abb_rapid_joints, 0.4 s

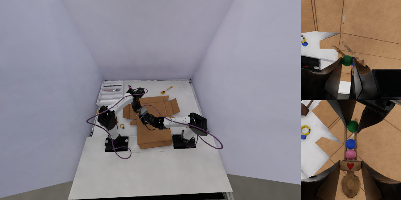R joints 72 88 46 8 23 14, 180 67 123, 62 61 -50, 71 -70 1, 40. L joints -37 99 84 -72 -6 -52, 241 116 139, 10 5 -99, 28 -96 -2, 20. Camera -167 16 957, 54 -3 -84, -3 -100 1
T_ROB_R: MoveAbsJ [72.4,87.7,46.5,7.8,23.5,14.0], vmax, fine, tool0;
T_ROB_R: g_MoveTo 40.1;
T_ROB_L: MoveAbsJ [-36.7,99.2,84.4,-72.3,-5.5,-51.8], vmax, fine, tool0;
T_ROB_L: g_MoveTo 20.4;

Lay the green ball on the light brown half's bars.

T_ROB_R: MoveAbsJ [72.4,87.6,46.4,9.5,24.5,13.7], vmax, fine, tool0;
T_ROB_R: g_MoveTo 0.0;
T_ROB_L: MoveAbsJ [-36.5,99.3,84.7,-72.7,-10.4,-51.5], vmax, fine, tool0;
T_ROB_L: g_MoveTo 0.0;
